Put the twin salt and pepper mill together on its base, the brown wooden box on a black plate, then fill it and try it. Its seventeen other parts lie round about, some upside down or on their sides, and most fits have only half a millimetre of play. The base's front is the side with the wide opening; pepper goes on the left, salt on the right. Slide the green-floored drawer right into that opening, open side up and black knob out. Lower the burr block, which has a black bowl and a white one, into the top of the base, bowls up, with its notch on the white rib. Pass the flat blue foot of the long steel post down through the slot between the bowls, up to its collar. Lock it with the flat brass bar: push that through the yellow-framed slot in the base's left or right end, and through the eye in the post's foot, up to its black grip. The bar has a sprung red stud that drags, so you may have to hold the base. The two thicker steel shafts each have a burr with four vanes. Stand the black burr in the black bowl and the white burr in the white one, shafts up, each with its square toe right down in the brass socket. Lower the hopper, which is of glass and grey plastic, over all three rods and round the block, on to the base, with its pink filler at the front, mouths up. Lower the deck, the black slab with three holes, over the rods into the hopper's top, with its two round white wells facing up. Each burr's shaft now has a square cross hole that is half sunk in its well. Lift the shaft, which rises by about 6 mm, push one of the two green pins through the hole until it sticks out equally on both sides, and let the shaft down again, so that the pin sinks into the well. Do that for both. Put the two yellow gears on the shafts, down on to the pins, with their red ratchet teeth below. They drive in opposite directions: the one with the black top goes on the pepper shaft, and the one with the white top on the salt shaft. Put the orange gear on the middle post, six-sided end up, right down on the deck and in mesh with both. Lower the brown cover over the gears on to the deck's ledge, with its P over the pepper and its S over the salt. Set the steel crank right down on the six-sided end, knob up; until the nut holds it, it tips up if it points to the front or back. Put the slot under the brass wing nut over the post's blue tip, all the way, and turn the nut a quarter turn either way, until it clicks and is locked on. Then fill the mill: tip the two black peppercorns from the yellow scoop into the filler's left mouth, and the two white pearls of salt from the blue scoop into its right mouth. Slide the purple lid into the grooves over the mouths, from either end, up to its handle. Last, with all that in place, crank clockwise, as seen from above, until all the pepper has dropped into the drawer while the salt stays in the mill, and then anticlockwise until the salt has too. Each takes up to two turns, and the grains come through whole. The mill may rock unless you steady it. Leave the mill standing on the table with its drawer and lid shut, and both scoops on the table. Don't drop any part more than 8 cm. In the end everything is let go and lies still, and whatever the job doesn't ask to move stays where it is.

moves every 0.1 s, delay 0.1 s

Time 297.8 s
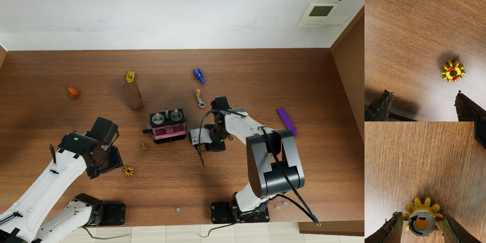C565 R523714324470595496487500599032 L438695299498600506592500540060

R501500500500500500474
R501500500500500500478
R500500500500500500478
R500500500500500500478
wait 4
R502481500500502500490
R504463500500503500490
R506450508502510500490
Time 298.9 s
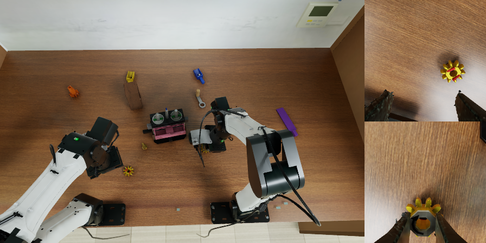C565 R524713322470595492487504599023 L438695299498600506592500540060

R505444522508517501490
R505449523508524501490
R504454520505527501490
R500457520504528501490
R497459520504529501490
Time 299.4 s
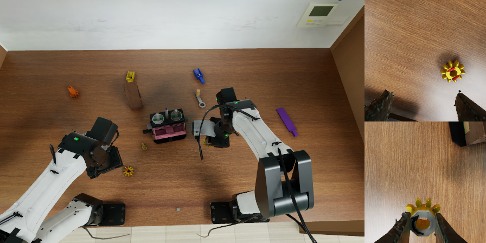C565 R525696324469595499505502600023 L438695299498600506592500540060

R494461519503530501490
R493462519503530500490
R491463519503530500490
R490464519503531500490
R490464519503532500490
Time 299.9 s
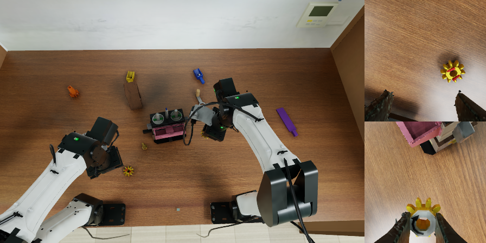C565 R521686329469595509537503593023 L438695299498600506592500540060

R489464519503532499490
R489465519504532499490
R489467520504533500490
R489470520503533500490
R488472520502533500490
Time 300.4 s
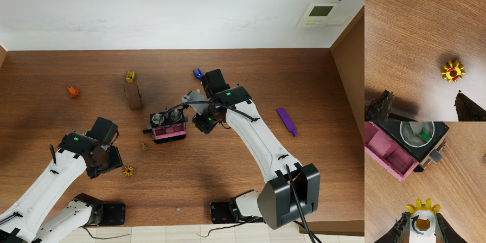C565 R514676334473594520565502576023 L438695299498600506592500540060

R485475521502533499490
R483476522502533499490
R481478523503533500490
R480479523504533500490
R480482521504531500490
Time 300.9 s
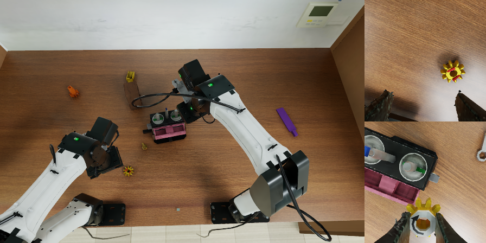C565 R505670340481595525586504552023 L438695299498600506592500540060

R481484520505528500490
R489486517505522500490
R492488516505518500490
R493489515505515499490
R493490513505512499490
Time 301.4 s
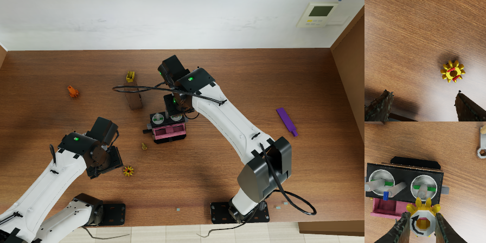C565 R497669344487595528595504530023 L438695299498600506592500540060

R497493510505509499490
R501495509505507499490
R502496509506506499490
R502499509505505499490
R503503506504504498490
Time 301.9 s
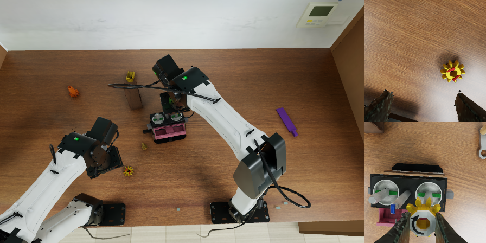C565 R495669345488595530597504524023 L438695299498600506592500540060

R503504505504504498490
R504502505504504498490
R504498504504504498490
R504496504504503498490
R504495505504503498490
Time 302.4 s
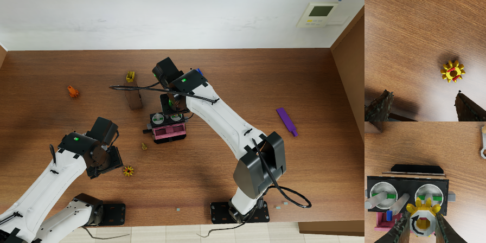C565 R494672346489595530597504523023 L438695299498600506592500540060

R504495505504503498490
R504495504504503498490
R503495504503503498490
R502496503502502499490
R501496502
R500496501
